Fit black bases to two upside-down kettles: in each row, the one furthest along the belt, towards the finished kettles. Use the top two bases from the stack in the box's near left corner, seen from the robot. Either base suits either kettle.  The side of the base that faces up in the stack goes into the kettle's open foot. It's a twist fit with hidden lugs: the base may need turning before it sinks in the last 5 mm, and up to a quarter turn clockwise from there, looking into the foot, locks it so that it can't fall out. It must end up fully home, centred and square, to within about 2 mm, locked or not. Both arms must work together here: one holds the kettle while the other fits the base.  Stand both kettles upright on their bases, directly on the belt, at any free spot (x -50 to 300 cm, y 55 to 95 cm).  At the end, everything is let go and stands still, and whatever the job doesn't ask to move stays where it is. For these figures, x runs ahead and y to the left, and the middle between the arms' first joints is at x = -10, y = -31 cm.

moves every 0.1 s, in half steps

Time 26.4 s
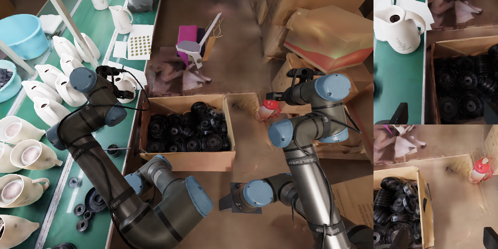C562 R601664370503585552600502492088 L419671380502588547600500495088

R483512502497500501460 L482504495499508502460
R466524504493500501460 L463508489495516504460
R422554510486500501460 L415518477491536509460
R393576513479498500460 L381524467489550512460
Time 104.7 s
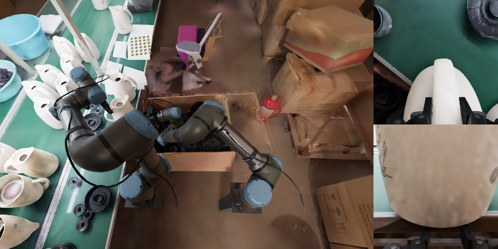C562 R408772406406534505505500600040 L380727397505600500442503582035

L477504533503572499490
R501504498 L486502531502562501490
R503508499 L487502527502552501490
R514510499 L497502514502528501514
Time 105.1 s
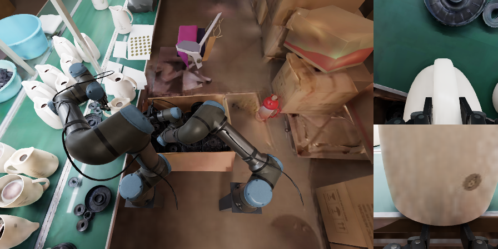C562 R408773406406534505505500600040 L377728403504600500476501597035

R526514498 L500504504499512502500
R542506498 L506504501500506504500
R548494496 L506502501500512504496
R549480497 L504502509501536503489
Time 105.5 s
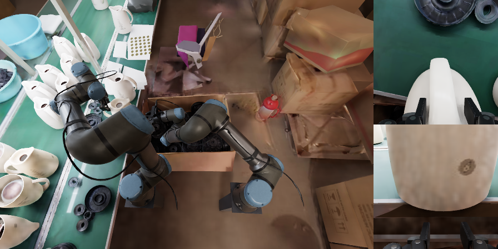C562 R415773406406535505505500600040 L377728404502600501484500599042

R548476496 L502502517500556500490
R538476498 L502504530500574500500
R529482497 L502504535500574500500
R513490500 L507504538500574500500
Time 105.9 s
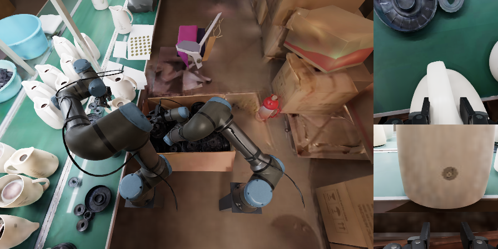C562 R421770405406535505505500600040 L377728409502600500526499597038

R507496499 L511504538500574500500
L514504533500566500500
L513504526500556500500
L508502514498530499509
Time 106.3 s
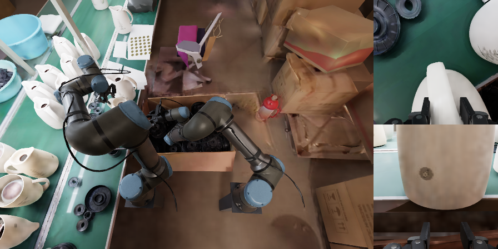C562 R421770405406535505505500600040 L380728415502600501560499580038

L504504505498512499509
L501504498498500499509
L500504496
hold
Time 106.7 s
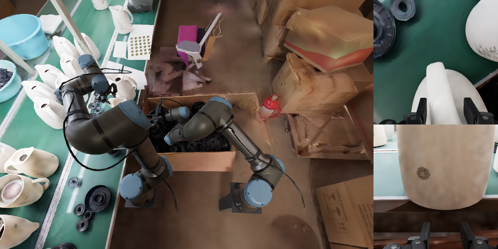C562 R421770405406535505505500600040 L380728416502600500563499578047

hold
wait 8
L500500500500494500500
L500502500500486500500
L499504497500476500500
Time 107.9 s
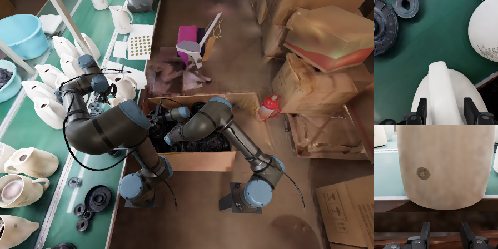C562 R421770405406535505505500600040 L380728415502600500559499581047

L499504497502470501500
L499502497502472501500
L500500500502478501500
L499500502500488500460
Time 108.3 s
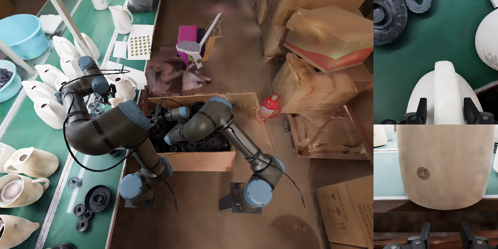C562 R421770405406535505505500600040 L380729414502600500545499589047

L499500502500494500460
L499500502500500500460
L499500502500500500465
L501500503500500500465
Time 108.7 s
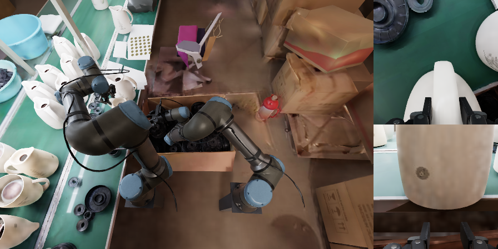C562 R421770405406535505505500600040 L380729414502600500544499590036

L499500502500500500465
hold
hold
hold
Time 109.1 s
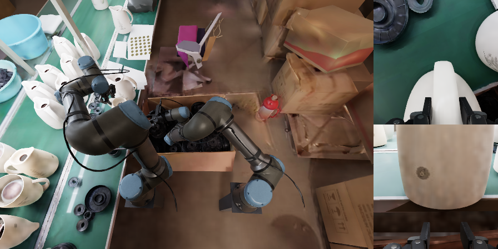C562 R421770405406535505505500600040 L380729414502600500545499590036

hold
L511490497502500505490
L520480493504500509490
L535462485507500517490
L543452480508500518490
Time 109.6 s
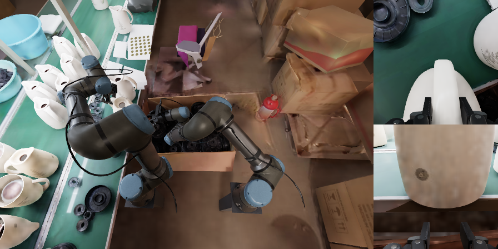C562 R421770405406535505505500600040 L384725413495600503544500590036

L542454482509500521490
L534464484508500518490
L520462488508500515490
L515454490506500510490
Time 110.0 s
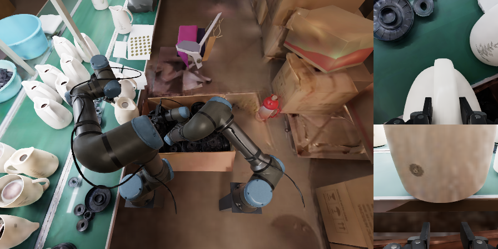C562 R421770405406535505505500600040 L389718410485599507544500590035

L500438496503500506490
L492428498
L488434501
L489448499
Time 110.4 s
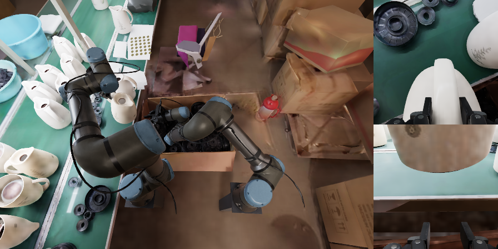C562 R421770405406535505505500600040 L388707410483598508544500590035

L496474498
L496484498
L501496498
hold
hold
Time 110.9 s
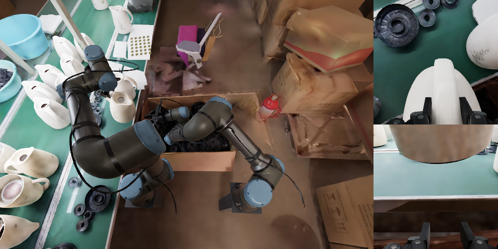C562 R421770405406535505505500600040 L388705410483598508544500590035

R506494501500500500540 L481492492502496501490
R513488500500500500540 L463488484502492501490
R533472498500500500540 L419478465503482499490
R548462496500500500534 L392470453501476498490
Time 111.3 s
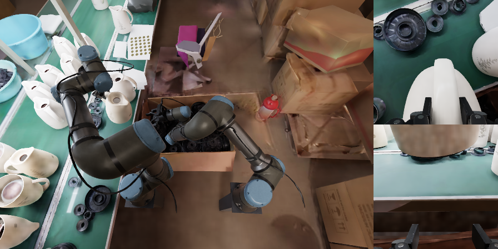C562 R425767405406535505505500600072 L379703406483598508538500592035

R558452497500500500522 L367462444501472498490
R560450498500500500510 L367462444500472500490
R561450497 L365464443502472501490
R564450496 L365464443502472501490
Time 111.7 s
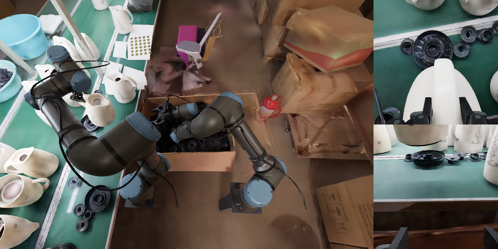C562 R436758405406535505505500600088 L355696396481598505521499598035

R561452497 L368470437500470500490
R558454497 L371474432501470498490
R542466498 L375484421500468500490
R529476497 L377488413500468500490
